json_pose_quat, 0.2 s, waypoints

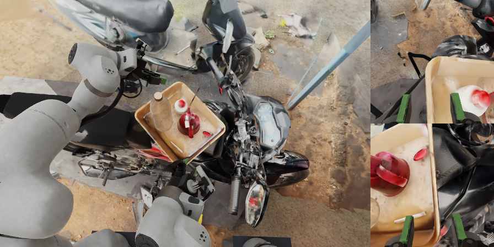R 298 -13 1094, 70 -25 -67, -67 -57 -48, 45. L 649 113 1111, 23 -66 -71, -70 -62 35, 45. Camera 111 -21 1910, 40 3 -92, 3 -100 -2
{"right": {"position": [0.298, -0.013, 1.094], "rotation": [0.073, -0.792, 0.458, -0.398], "gripper": 0.045}, "left": {"position": [0.649, 0.113, 1.111], "rotation": [0.293, 0.867, -0.322, 0.243], "gripper": 0.045}}

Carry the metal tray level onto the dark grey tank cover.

{"right": {"position": [0.296, -0.018, 1.097], "rotation": [0.074, -0.791, 0.454, -0.403]}, "left": {"position": [0.648, 0.116, 1.113], "rotation": [0.295, 0.869, -0.320, 0.233], "gripper": 0.046}}
